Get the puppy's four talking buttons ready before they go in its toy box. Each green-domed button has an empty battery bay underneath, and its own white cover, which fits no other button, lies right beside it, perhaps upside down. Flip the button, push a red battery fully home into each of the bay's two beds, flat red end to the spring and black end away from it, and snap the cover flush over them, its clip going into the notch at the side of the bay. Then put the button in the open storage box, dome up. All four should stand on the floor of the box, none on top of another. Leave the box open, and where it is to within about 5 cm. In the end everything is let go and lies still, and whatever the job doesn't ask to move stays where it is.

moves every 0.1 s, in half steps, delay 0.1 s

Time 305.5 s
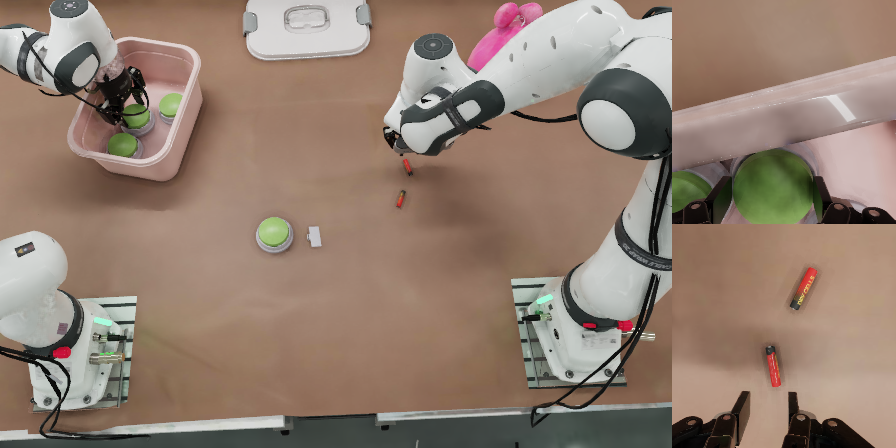C567 R541786415500600500401500489031e597637353 L373789443499600499544501590066e345647358

L513520519502502496510
L511520519502502496510
L511520519502502496506
L511512515
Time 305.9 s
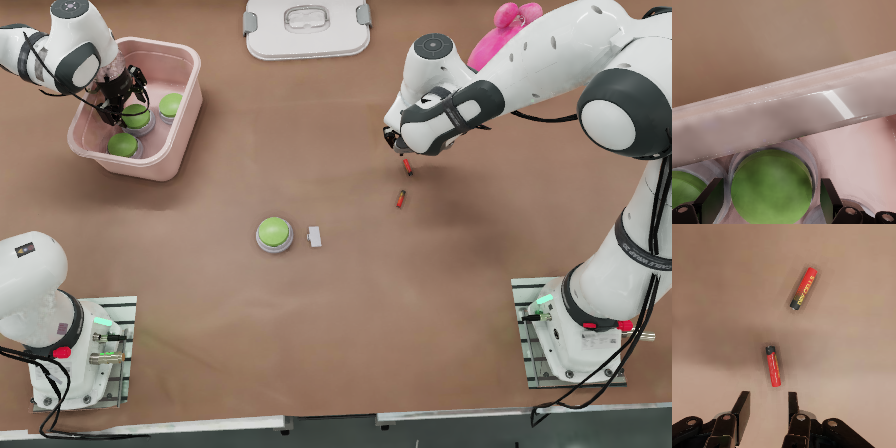C567 R541786415500600500401500489031e597637353 L374790444499600500545501589076e345647359

L509500512
L506466508
L504432506
L502408500
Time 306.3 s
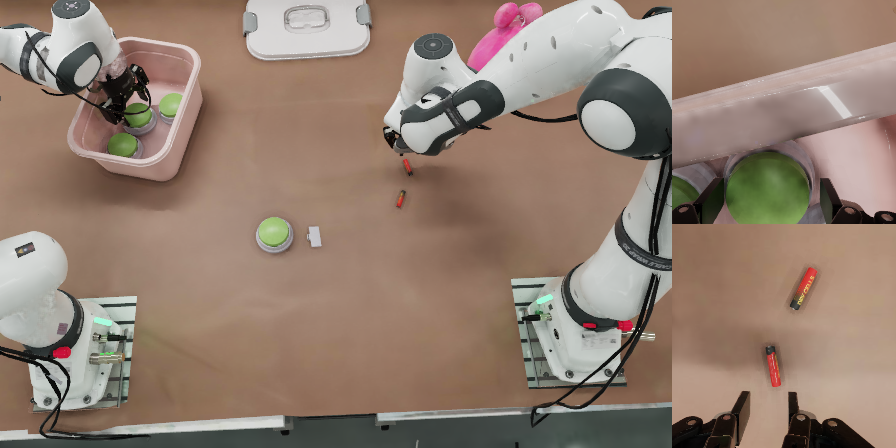C567 R541786415500600500401500489031e597637353 L375790446500600501545499589076e344648359

L496392492
L489370483
L487356477496502504500
L487336475496502504500
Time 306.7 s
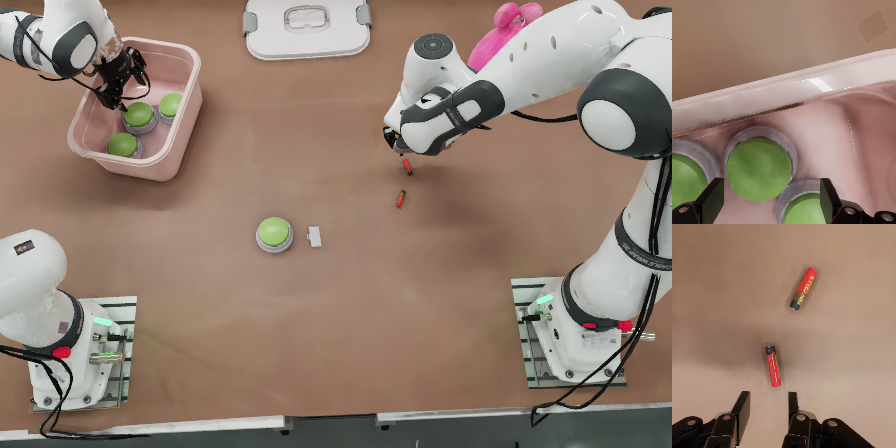C567 R541786415500600500401500489031e597637353 L376777449502600502544498590076e347643354

L489322473496504504500
L510340460496516504508
L529366445496526504508
L570426415496548502507
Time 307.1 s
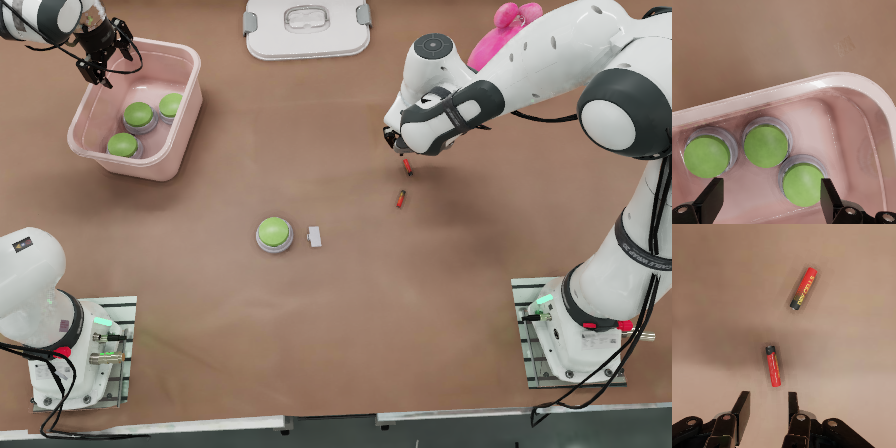C567 R541786415500600500401500489031e597637353 L377754448501600502546498589080e354635342

L601476391496566502500
L624516370496582502500
L633538356498590504500
L633542356500594504500
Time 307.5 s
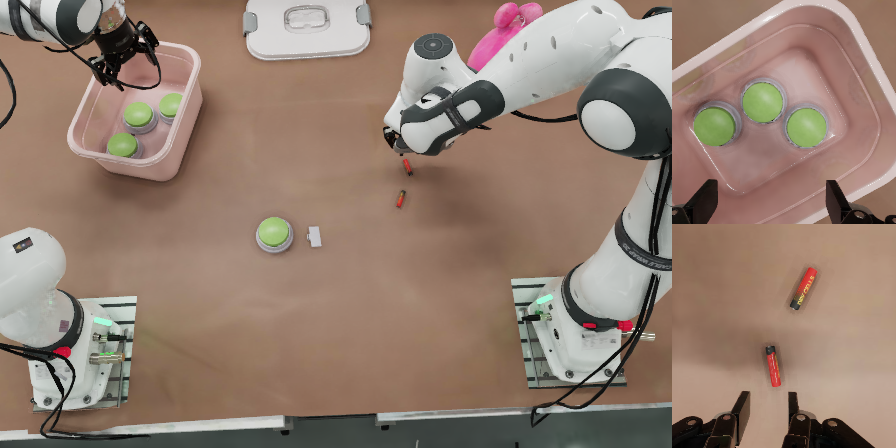C567 R541786415500600500401500489031e597637353 L394749437502600500573499569084e364631332

L627542360502594504500
L619538362504594504500
L615538367504594502500
L608538369506594502500
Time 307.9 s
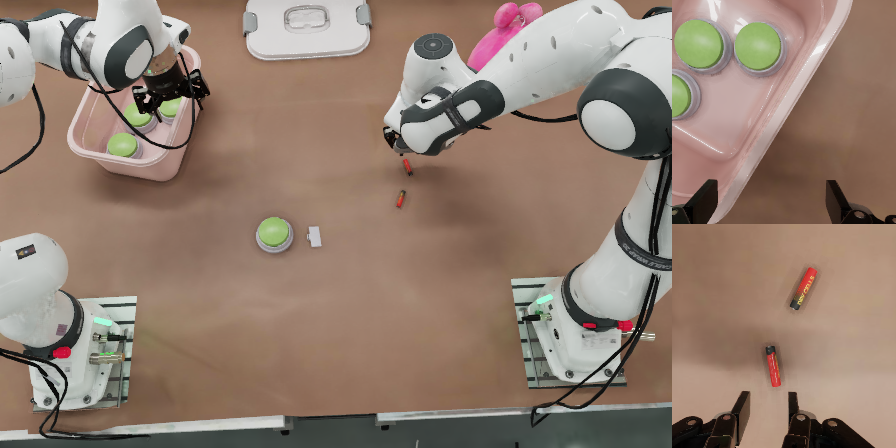C567 R541786415500600500401500489031e597637353 L418756417501600498596499526084e371630325

L604538371504594502500
L598540371504594502500
L594540370504594502500
L592542372504594502500
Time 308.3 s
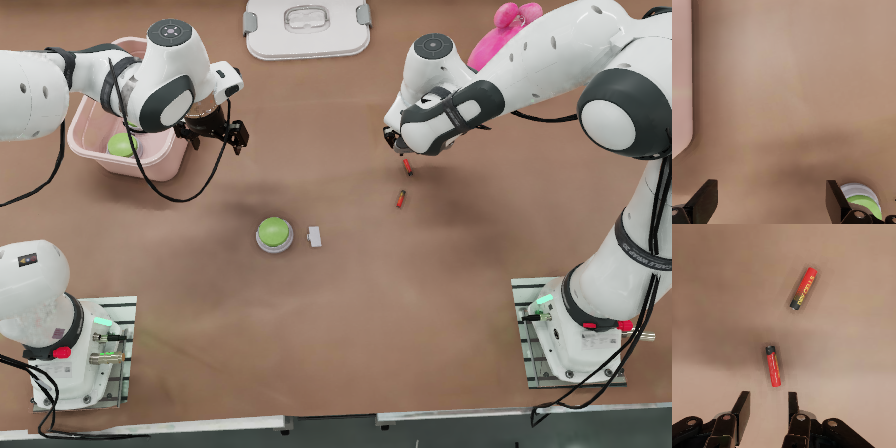C567 R541786415500600500401500489031e597637353 L438762398501600499598499478084e375630321

L590544374504596502500
L592548378502596502500
L596552378498594500500
L583572394492580498500
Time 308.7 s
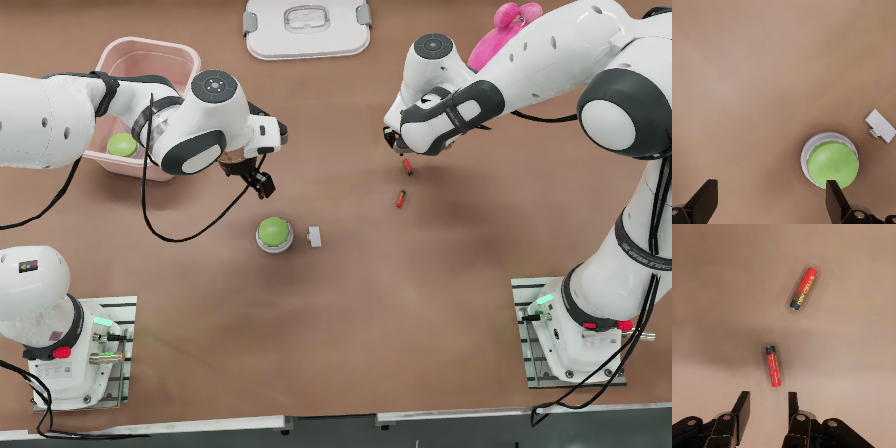C567 R541786415500600500401500489031e597637353 L453767379498600504576504435084e378631321

L572588409488566495500
L547586440486542495500
L528578463486522497500
L513552485488510497500
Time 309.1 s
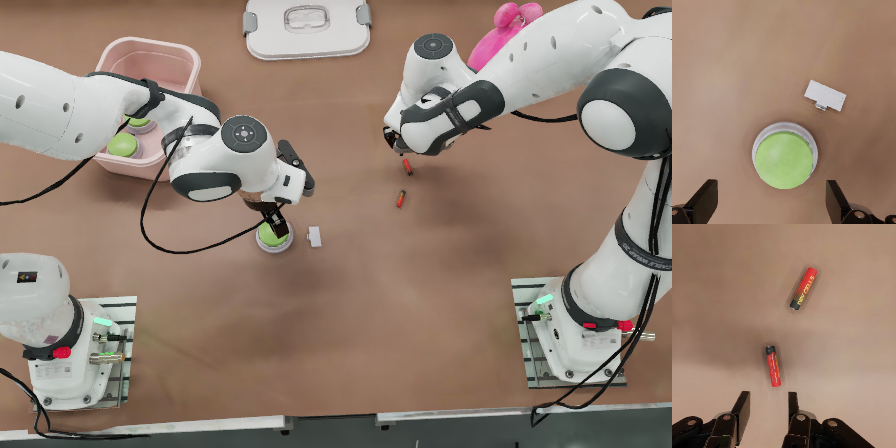C567 R541786415500600500401500489031e597637353 L463777367499600504551503414084e378634336

L506526496494504500500
L504506502
L502496504
L500494502
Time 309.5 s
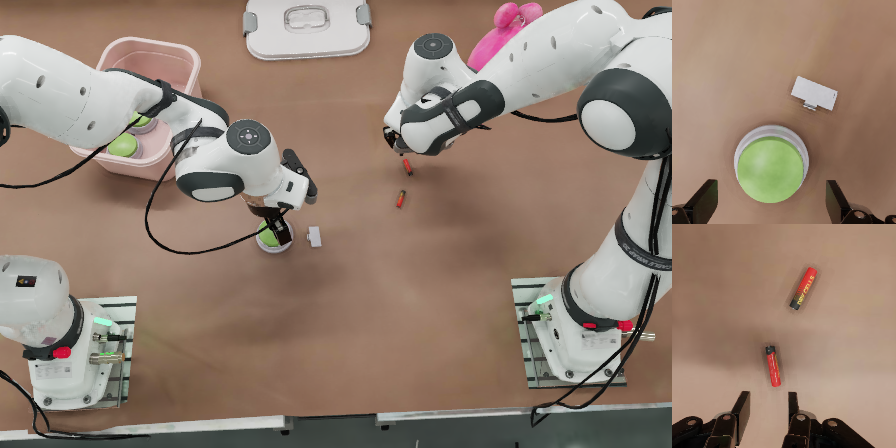C567 R541786415500600500401499489031e597637353 L464782365501600499549499413084e379638345

L498496500
L496496502
L494496502
L494496504
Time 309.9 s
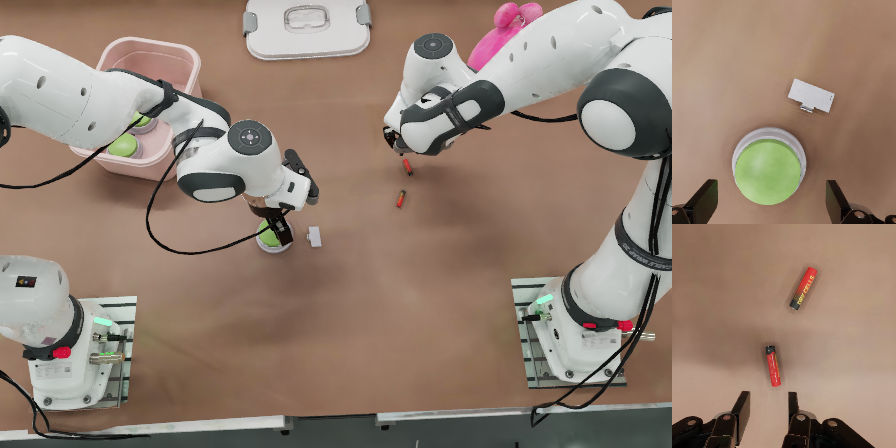C567 R541786416500600500401500489031e597637353 L465782365501600499548499412084e379638344

L494496504
L494496504
L494496504
L494496504
L496496504
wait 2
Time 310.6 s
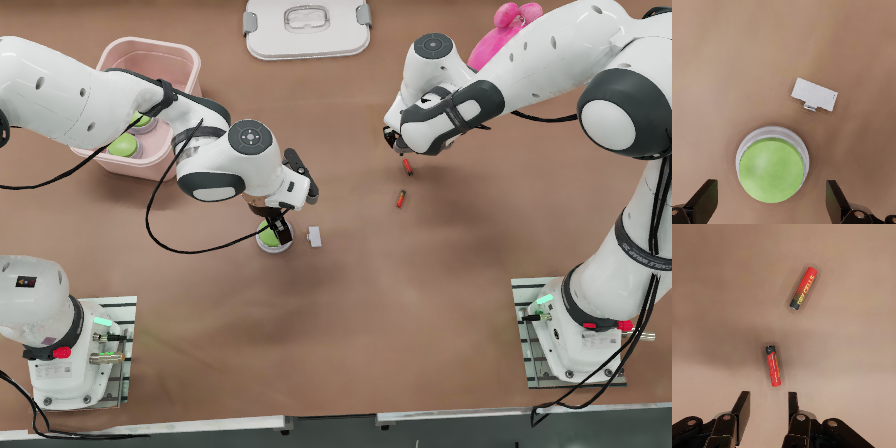C567 R541786416500600500401500489031e597637353 L464782366500600500548500412084e379638344

hold
L500502496
L500502496
L500502496
L500502496
L500502496
L498502496
R498512500500494500500 L498514498
R498524500500486500500 L496524498
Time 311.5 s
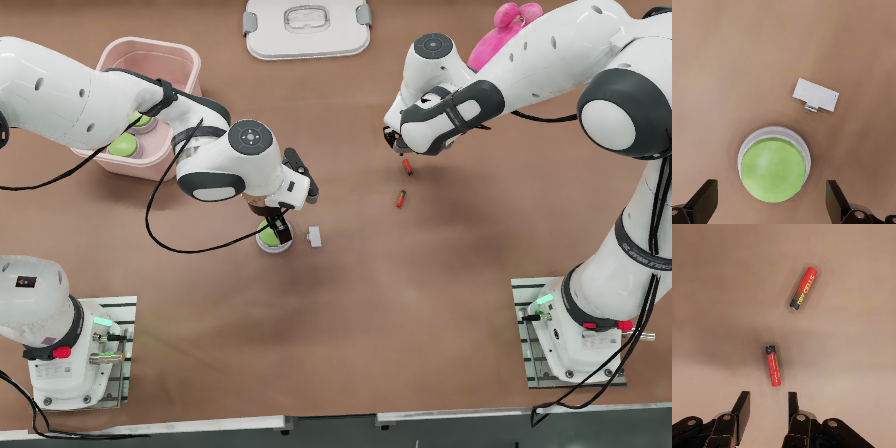C567 R541786416500600500401500489031e597637353 L464781366500600500548500412084e379638343

R494544500500476500500 L496544498
R490562500502468500500 L498560498
R488564503502474500500 L504562494
R486560505502482500500 L511558488494498494500
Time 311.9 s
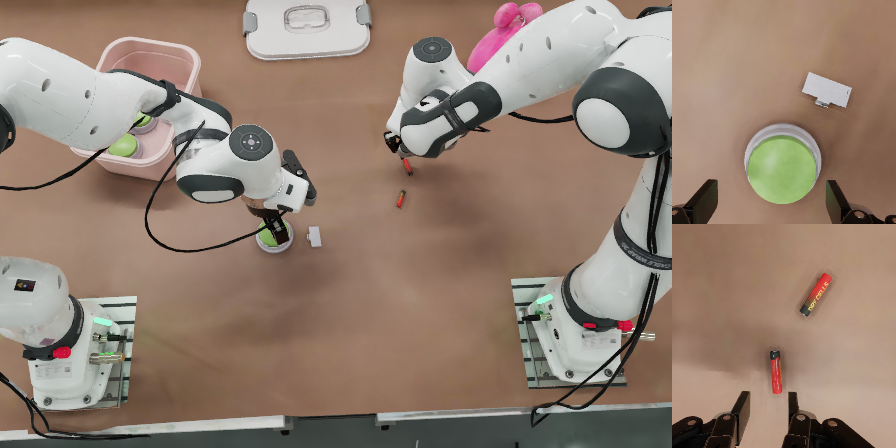C567 R542790415500600499402500478031e596638355 L462785367497600503547504412084e380639344

R486546507502490500500e490528544 L513548489492498494500
R486534509504492502500e498522540 L514538491494498494500
R488522509504496502500 L516528495494498494500
R492516510 L516520495496498494500
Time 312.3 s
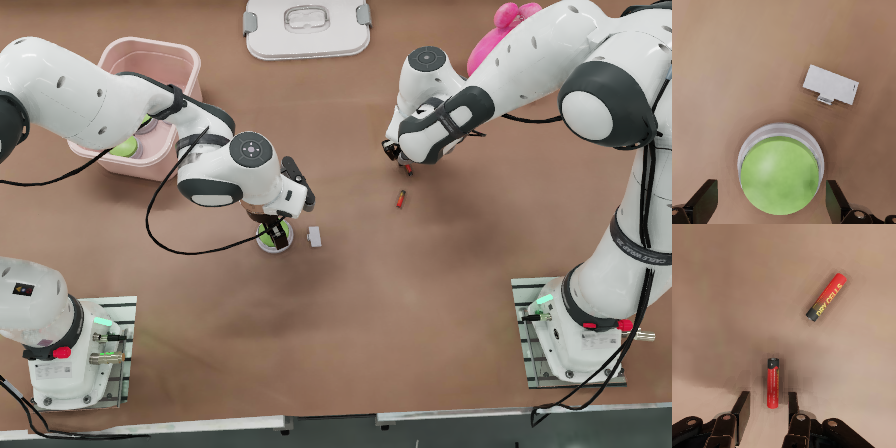C567 R541795414501600498404500472031e594641359 L461790367497600502548503412084e382641348

R492512508 L518516495496498494500
R488510505 L518514495496498494500
R488510503 L516514495496498494500
R488512503 L516516497496498494500
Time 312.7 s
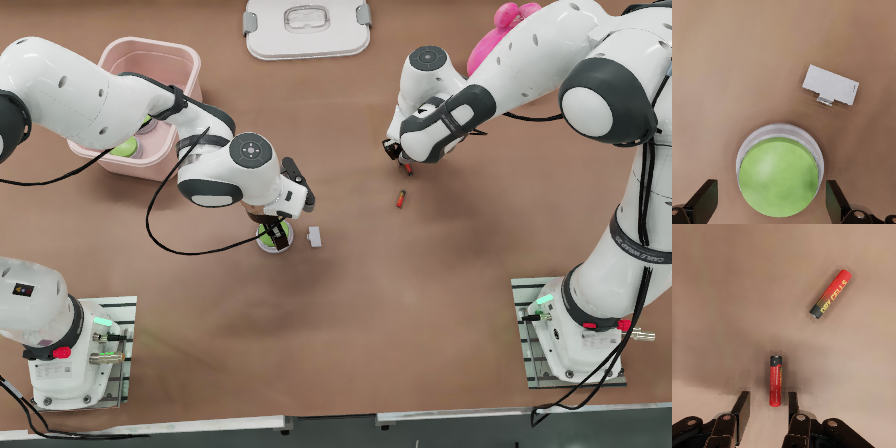C567 R541796415501600498404500471031e594642360 L462790366498600502548503412084e382642348

R492512502 L514516497496498496500
R496510502 L510514496
R498506502 L508508498
L506502500
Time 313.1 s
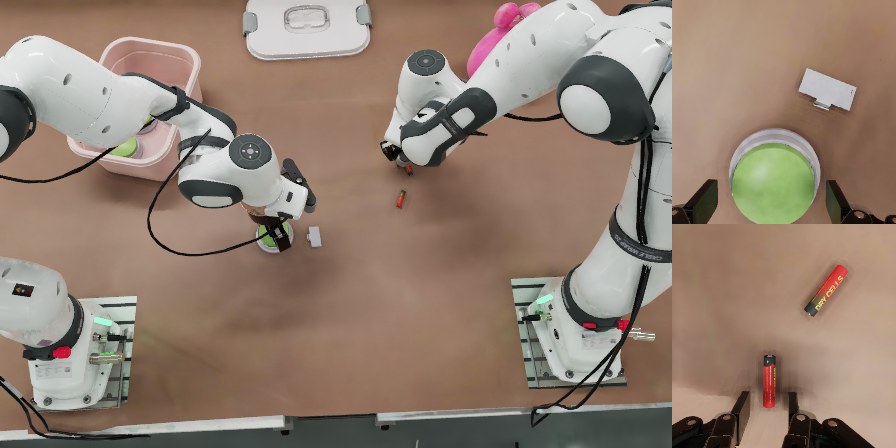C567 R540797415500600500404500472031e594643361 L463792366500600500549500413084e383643350

L504498502
L500494502
L498494502
L496496500
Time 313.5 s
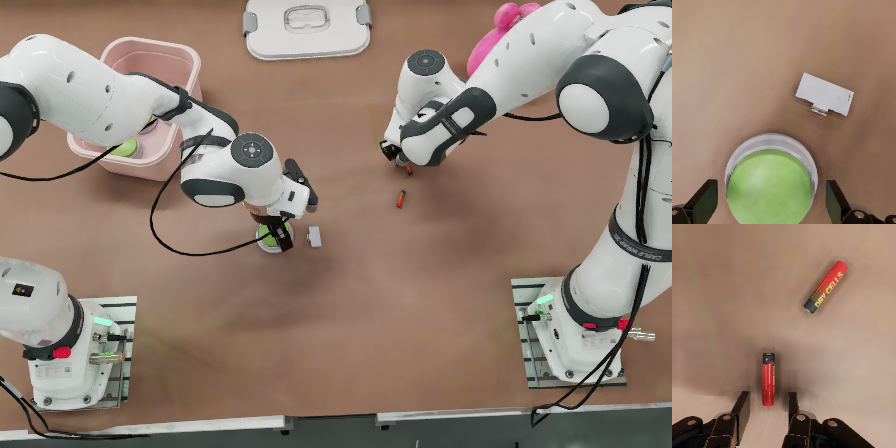C567 R540797416500600500404500472031e594643362 L464793366501600499549499413084e383644352

L496496500
L496496500
L496496502
L494496502
L494496502
R502498498500500500469 L494496502500500502460
R502498498500500500469 L494496502500500502460
R502498498500500500470 L494496502500500502460
R502498498500500500485 L494496502500500502460
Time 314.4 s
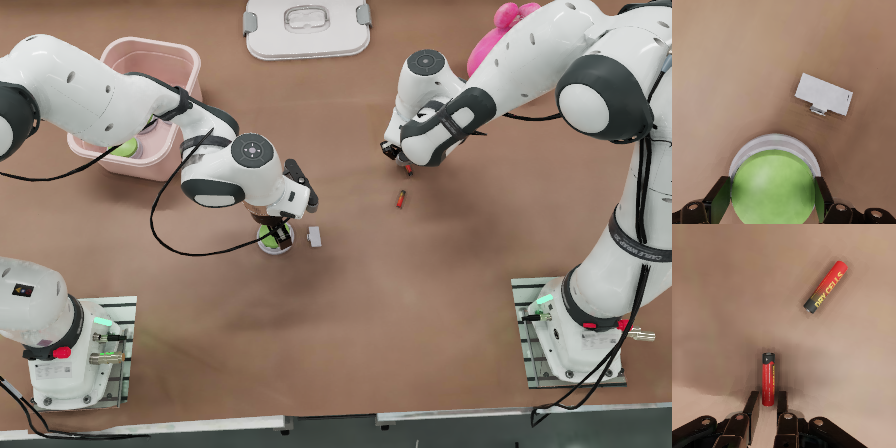C567 R540797416500600500404500472012e594643362 L464793366501600500549499413067e383644352

R502498498500500500491 L494498502500500502460
R502496498500500500491 L496498500500500500460
R502472498500500500491e524486493 L498488500
R502446498e537474480 L498478500
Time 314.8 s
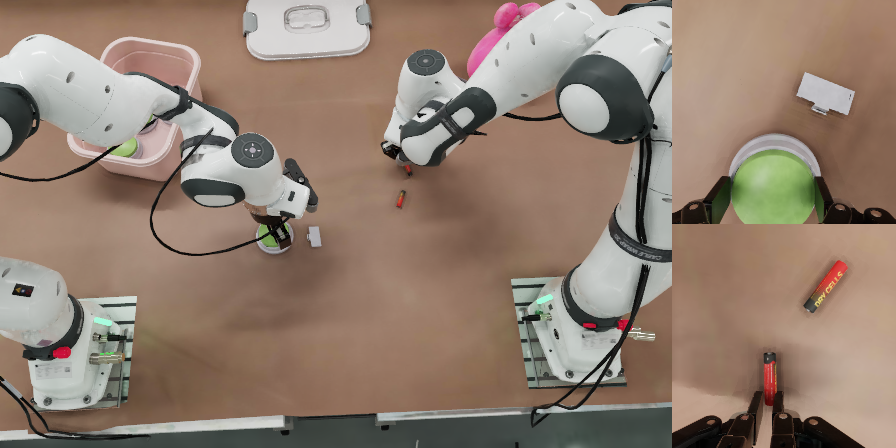C567 R539797416500600500404500472009e594642361 L464792366500600500549500413067e383643351

R504410498500504500491 L498444498
R508382500500506498491 L496412498
R506380496500528498491 L496396502502496498490
R498390490500550500491 L492392508506492496490
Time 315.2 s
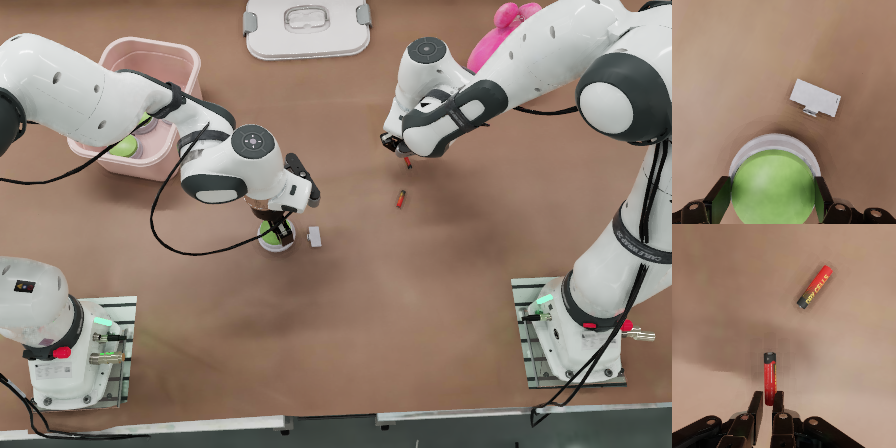C567 R539787417500600500404500474009e599639358 L466785365501600498550497414067e381640347

R485398479498588504491 L497404518507472484490
R475404473496616508491 L505418524507454472490
R471416473494614510491 L508434532508448466490
R473426475494602508491 L506448540510450468490
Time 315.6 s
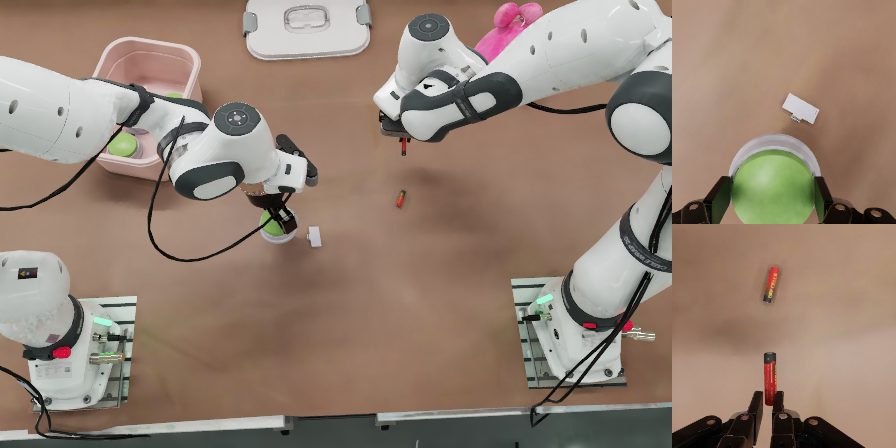C567 R537772417499600502401499517009e603633348 L469770364511599496563490423067e378633330

R479434479492592508491 L506454544509454470490
R479438483492588508491 L514450543507456470490
R477440485492586508491 L524446537504456468490
R475438487492586508491 L528442533502456468490
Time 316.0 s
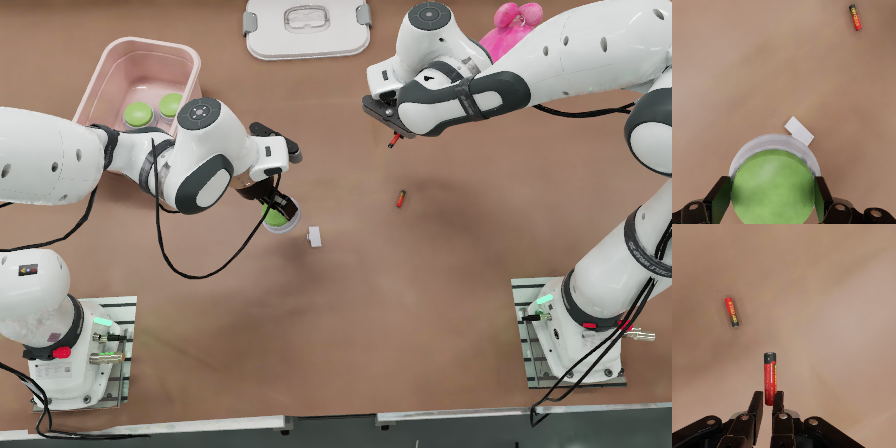C567 R534763414497600502421497561009e606631342 L470764368526597500579479442067e380630312

R473436487492586508491 L529442531498458468490
R471434487490586508491 L527444531496458468490
R471434487490586508491 L525444531492458466490
R471434487490584510491 L525446529490460465490
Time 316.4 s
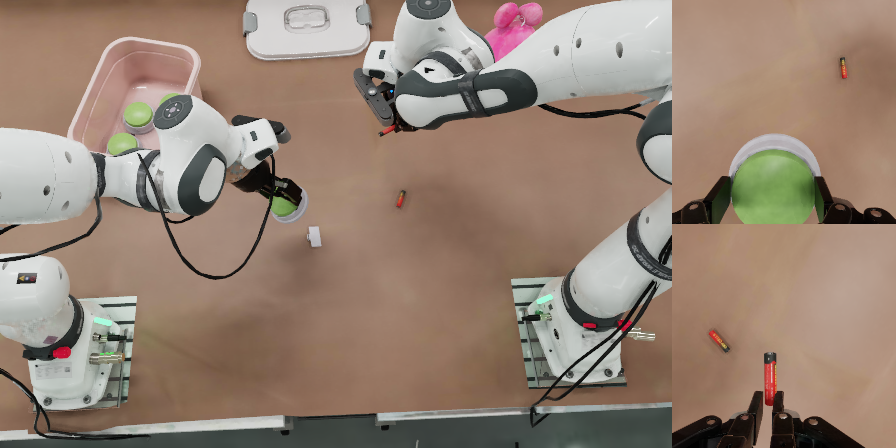C567 R531755413496600502456496590009e608629338 L474757371540591504585464462067e379630305

R469434486490584510491 L525444529488460463490
R469436484488584509491 L525444529486462463490
R463418482485606511491 L532426536474452451490
R455406480483624513491 L540410542463444436490
